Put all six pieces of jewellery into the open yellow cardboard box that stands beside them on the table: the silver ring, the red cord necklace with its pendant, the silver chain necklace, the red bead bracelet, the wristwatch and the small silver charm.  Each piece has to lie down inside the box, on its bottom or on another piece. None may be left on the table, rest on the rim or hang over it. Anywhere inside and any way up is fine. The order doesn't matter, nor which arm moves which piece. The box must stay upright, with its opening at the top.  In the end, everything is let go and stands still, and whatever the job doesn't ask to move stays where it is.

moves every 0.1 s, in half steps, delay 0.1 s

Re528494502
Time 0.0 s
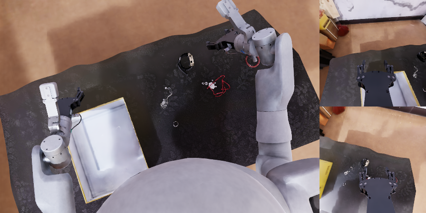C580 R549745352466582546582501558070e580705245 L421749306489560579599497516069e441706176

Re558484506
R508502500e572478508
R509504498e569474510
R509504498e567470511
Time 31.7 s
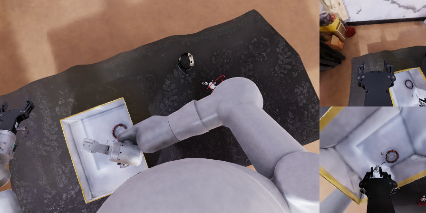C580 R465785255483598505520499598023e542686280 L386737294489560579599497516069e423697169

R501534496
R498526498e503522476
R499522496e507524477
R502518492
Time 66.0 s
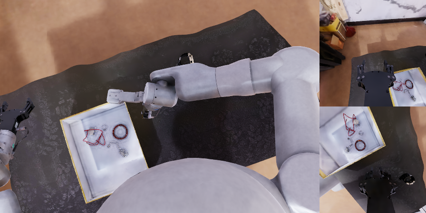C580 R490768296479598503512499599024e572667297 L386737294489560579599497516069e423697169

R542506523e516472509
R542506525501498496500
R555506530501496494500
R566508538501498494500
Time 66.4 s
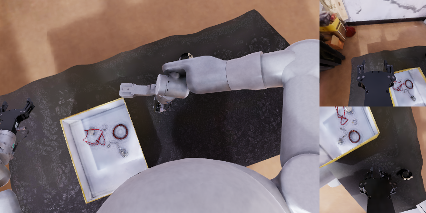C580 R500770301483598502510500600024e577662298 L386737294489560579599497516069e423697169

R542506525
R544508525501498496500
R556510528499496494500
R568512536502498492500
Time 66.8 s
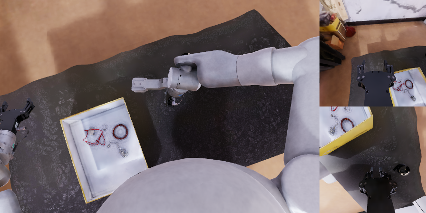C580 R511771306486599501508500600024e582658299 L386737294489560579599497516069e423697169

R544506525
R542510523501498496500
R551514529499496496500
R566518536499498494500
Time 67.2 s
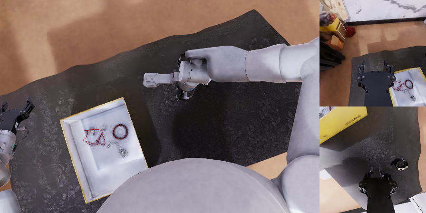C580 R521774312489599501505500600024e585656298 L386737294489560579599497516069e423697169

R544510525
R542514523501500496500
R552522527501496496500
R565528533500498492500
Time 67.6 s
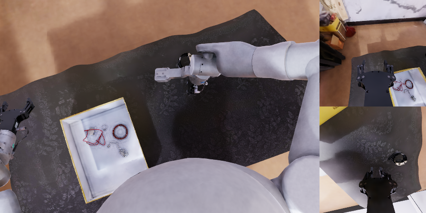C580 R531777317492600501504499600024e587654298 L386737294489560579599497516069e423697169

R543518521e509508494
R537524520501498496500e506516493
R545538519499496496500
R553544523499498494500
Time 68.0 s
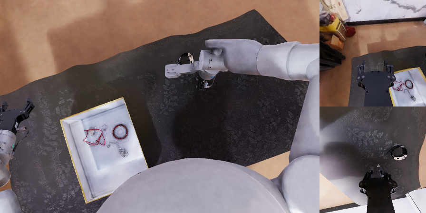C580 R539781322495600501503499600024e588656297 L386737294489560579599497516069e423697169

R532532513
R517534506498498498500
R508538502498496498500
R506536499
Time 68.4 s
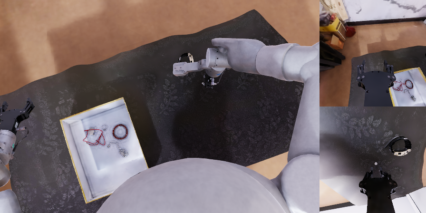C580 R545788326498600501502499600024e586659297 L386737294489560579599497516069e423697169

R505530497500498498500
R505524497
R501520496
R502516498498498498500
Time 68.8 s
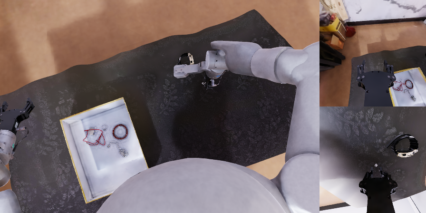C580 R547793326499600501501499600024e583663296 L386737294489560579599497516069e423697169

R500514498
R498514500
R500514498
R501512496
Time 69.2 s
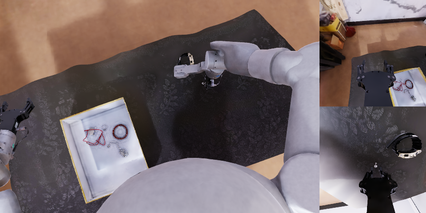C580 R547796326500600500501500600024e581665296 L386737294489560579599497516069e423697169

R499510496
R499506496
R496504497
R496502497
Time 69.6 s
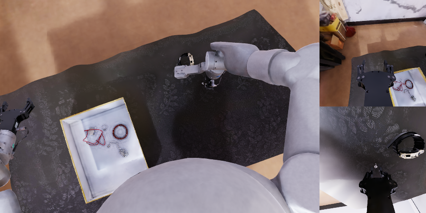C580 R548797326500600500501500600024e581666296 L386737294489560579599497516069e423697169

R497502495
R497502495
R497502495
R498502498
R498502498
R498502498
R497502495
R497502495
R498502498
hold
hold
R496500497
R496500497
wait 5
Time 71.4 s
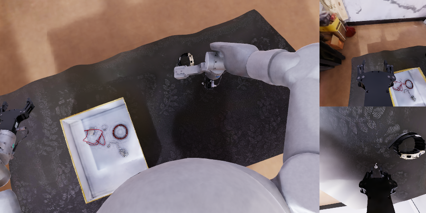C580 R547798326500600500500500600024e580666296 L386737294489560579599497516069e423697169

hold
R498504498
R496508497500498498500
R498510498
R498510498
R502510498
R500512500
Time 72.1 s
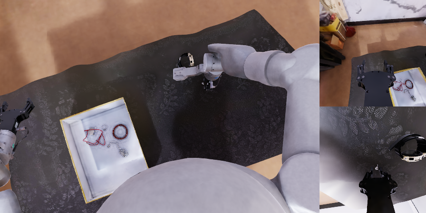C580 R547799325501600500500500600024e579667296 L386737294489560579599497516069e423697169

R500510500
R500506498
R500506498
R500506500
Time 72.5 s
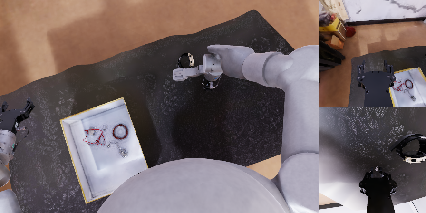C580 R547801326501600500500500600024e578668295 L386737294489560579599497516069e423697169

R500506500
R500506500
R500500500
hold
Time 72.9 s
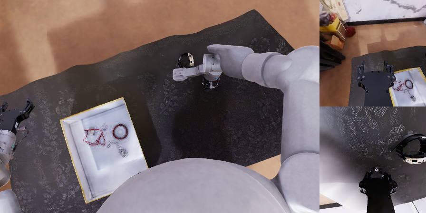C580 R547801326501600500500500600024e578669295 L386737294489560579599497516069e423697169

R500498500
hold
R504500503
R506502501
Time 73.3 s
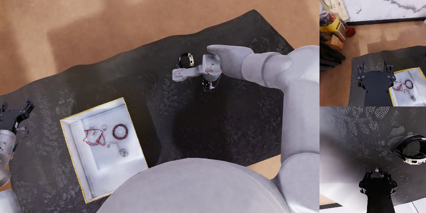C580 R546801325500600500499500600024e578669295 L386737294489560579599497516069e423697169

R504504501500500500495
R504504501500500500495
R504504501500500500495
R502504500500500500495
R502504500500500498495
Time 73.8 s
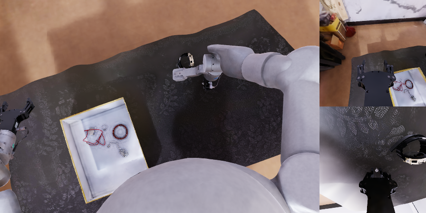C580 R547801326500600500499500600019e577669295 L386737294489560579599497516069e423697169

R502502498500500498495
R504502499500500500495
R504502501500500500495
R504502501500502500495
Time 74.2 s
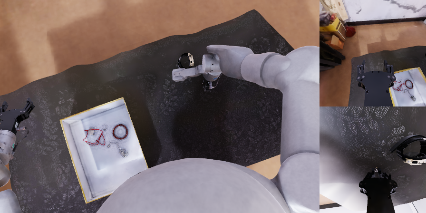C580 R547802326501600500499500600013e577669295 L386737294489560579599497516069e423697169

R504502501500502500495
R502500498500500500495
R502500498500500500495
R502500500500502500495
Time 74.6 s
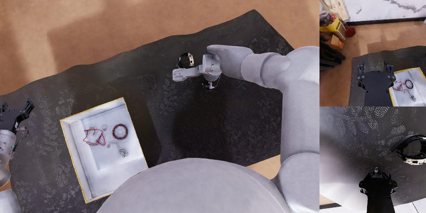C580 R547802325501600500499500600011e577669295 L386737294489560579599497516069e423697169

R504500501500502500508
R504500501
hold
hold
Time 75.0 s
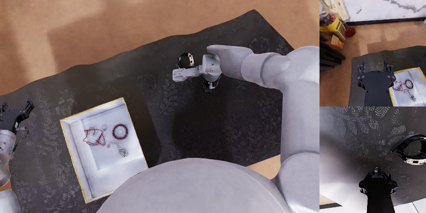C580 R547802325501600500499500600011e577669295 L386737294489560579599497516069e423697169

hold
hold
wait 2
R495480497
R491458494
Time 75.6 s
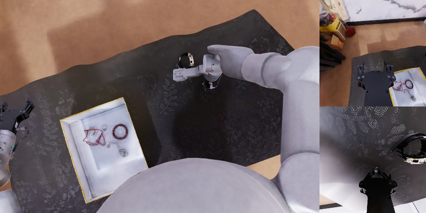C580 R547801324501600500500500600011e579668295 L386737294489560579599497516069e423697169

R467442481501502504500
R447438467502504509500
R432436452500504510500
R429434449500504510500
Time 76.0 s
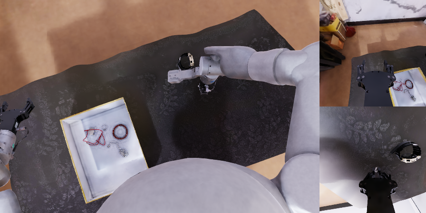C580 R540791319498600500502500600011e584662297 L386737294489560579599497516069e423697169

R423432446502504511500
R424432444502504509500e524500491
R424432444500502510500e518508489
R422436439498504510500
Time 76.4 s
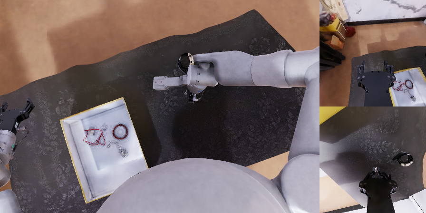C580 R523775307490600502506499600011e588660296 L386737294489560579599497516069e423697169

R433456446500504508500
R439474451500502508500
R443482450499502506500
R462488468
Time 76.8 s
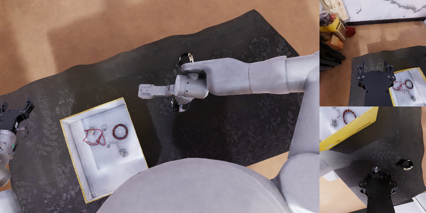C580 R512768298486599503509498600011e588663295 L386737294489560579599497516069e423697169

R460496465499500504500e474508505
R451500460499502504500e466514505
R439498451501500506500
R460498467
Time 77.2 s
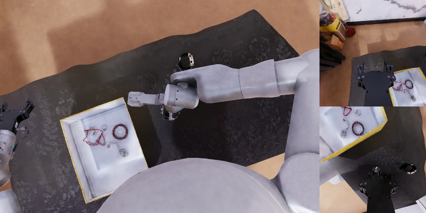C580 R503767291483599503511498599011e583666295 L386737294489560579599497516069e423697169

R460500463497500504500
R449500459499502504500e461516500
R439500449501500506500e453520501
R462500468
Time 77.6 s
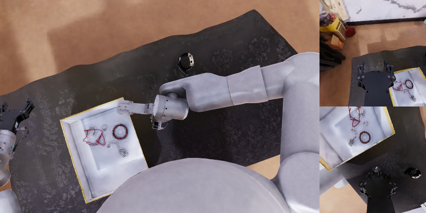C580 R492767283479598504513498599011e577671294 L386737294489560579599497516069e423697169

R464502466499500504500
R451502461499502504500
R439500449499502506500
R460500467e464508499
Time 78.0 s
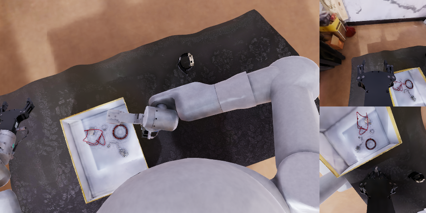C580 R483767276477597505514499599011e570675293 L386737294489560579599497516069e423697169

R460500465499502504500e464506499
R449500467503502505500
R439500449499500506500
R462500466
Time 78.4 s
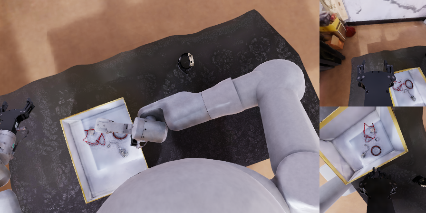C580 R474767268474596505516499599011e562679290 L386737294489560579599497516069e423697169

R460504467499502504500
R451508461501504506500
R440508445499502506500
R462504466
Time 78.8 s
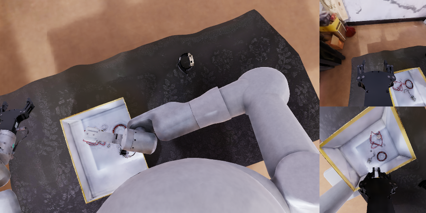C580 R465769261471595506518499598011e554683286 L386737294489560579599497516069e423697169

R462512468501500504500
R454526466501502506500
R447532450499502506500
R467520469e477528463
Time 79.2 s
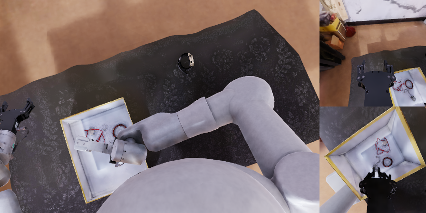C580 R457772256468594507519500598011e548686282 L386737294489560579599497516069e423697169

R478534475e483526464
R478556477
R477560473
R484538480
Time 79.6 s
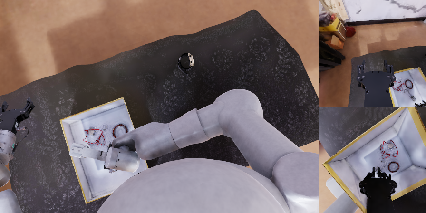C580 R452780251467594507520500598011e543691275 L386737294489560579599497516069e423697169

R492532490e493516472
R496536497e499518473
R502538492
R499528496
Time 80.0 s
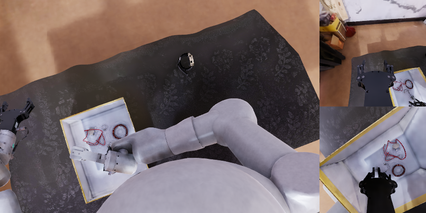C580 R450789250467594507520500598011e540694269 L386737294489560579599497516069e423697169

R499522496
R498518498
R499514496
R498510498e505512485
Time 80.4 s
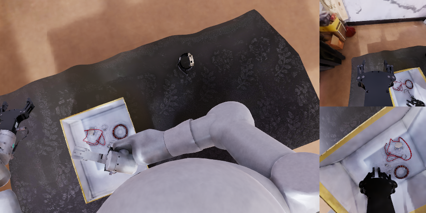C580 R450792250467594507520500598011e539695267 L386737294489560579599497516069e423697169

R498510498e506512483
R501512494
R500512498
R496508497
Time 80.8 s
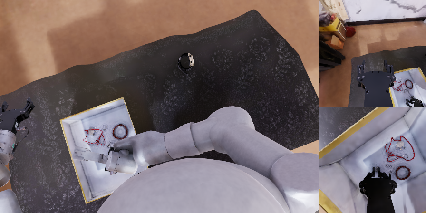C580 R450795250467594507520500598011e540696265 L386737294489560579599497516069e423697169

R497504495500500502523
R498500498500500502523
R500500498500498500516
hold
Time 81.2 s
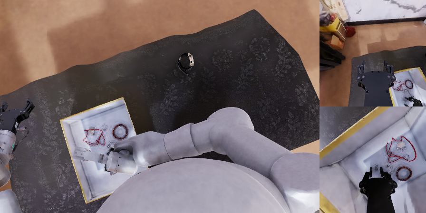C580 R450795249466594506520501598032e540696265 L386737294489560579599497516069e423697169

hold
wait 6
R500464500
R500428500
R502400511
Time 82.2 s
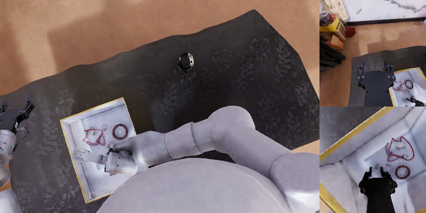C580 R450790249467594506519500598032e541696266 L386737294489560579599497516069e423697169

R511388518e545502521
R530400545498514500500e558506518
R547418559494526499500
R554454566496524497500
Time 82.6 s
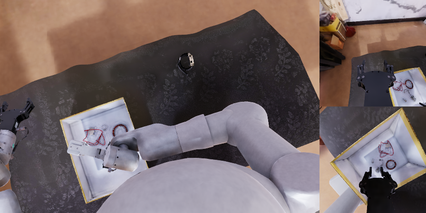C580 R456768257469595508527501596032e551695271 L386737294489560579599497516069e423697169

R549480559498520498500
R550490557498518498500e543484529
R533492539498512498500e526478532
R535498550501512496500
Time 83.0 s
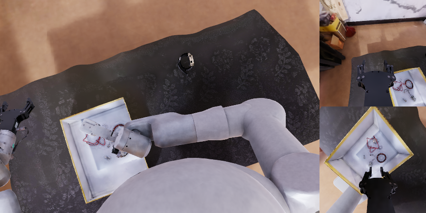C580 R465765267472595510539502592032e561694275 L386737294489560579599497516069e423697169

R541502551498514498500
R550506563498518498500
R534504544498512498500
R534504544498512498500e527482520
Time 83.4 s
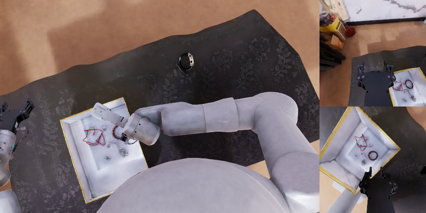C580 R472766276474596511547502588032e567691279 L386737294489560579599497516069e423697169

R541506551496516497500e533480521
R552508566499518496500
R536504544498512498500
R536504544498512498500
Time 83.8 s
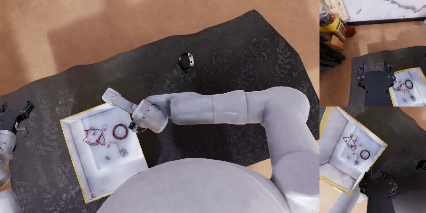C580 R479767285477597512555503584032e572689281 L386737294489560579599497516069e423697169

R541506551498516498500
R550508563499518496500
R536506544498514498500
R536504544498514498500
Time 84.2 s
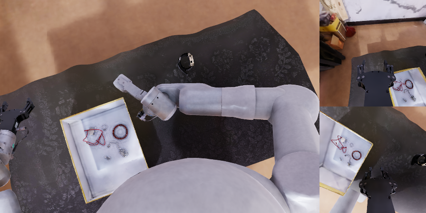C580 R488768295480597513563503577032e578687282 L386737294489560579599497516069e423697169

R543506549498516498500
R552508564498518498500
R536504544498512498500
R536504544498512498500
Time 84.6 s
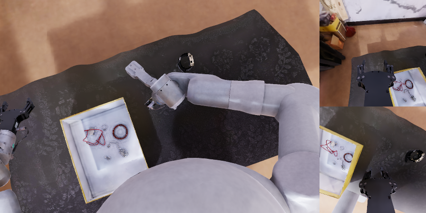C580 R495769305483598513571503571032e582685283 L386737294489560579599497516069e423697169

R541506551498516498500
R554508564499520496500
R536504544498512498500
R536504544498512498500
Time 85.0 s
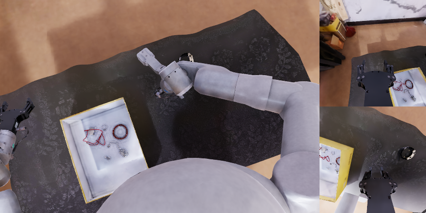C580 R503771314486598513577503563032e584683284 L386737294489560579599497516069e423697169

R543506551498516498500
R553508562499518496500
R536506542498512498500
R534506542498512498500
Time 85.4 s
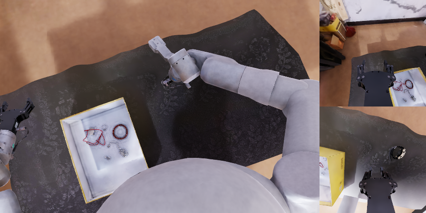C580 R511772323489599513583502556032e586681285 L386737294489560579599497516069e423697169

R543510549498516498500
R551510561499518496500
R536508544498514498500e497484514
R532510541498514498500e493486513
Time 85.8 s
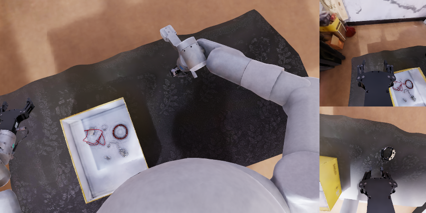C580 R518774332492599512588502547032e585679286 L386737294489560579599497516069e423697169

R543514551499514496500
R544516554498516498500
R529512538498512498500
R521518527498510498500
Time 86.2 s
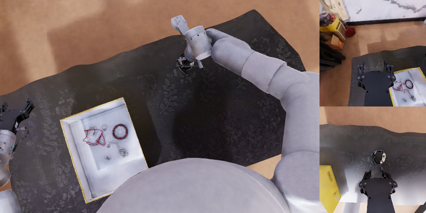C580 R526777341495599511592501539032e584678288 L386737294489560579599497516069e423697169

R512524521498508500500
R515526517500506500500
R512520513500506498500
R510516510
